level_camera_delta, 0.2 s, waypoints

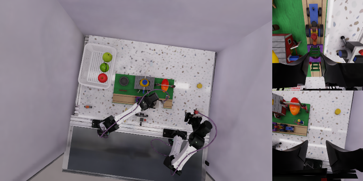R 378 1193 -116, -2 66 75, 100 1 2, 56. L 77 1328 -39, 32 95 -3, -10 0 -99, 35. Camera 1429, -1 100 4, 100 1 0

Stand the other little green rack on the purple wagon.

R500500500 L501504500500501499489
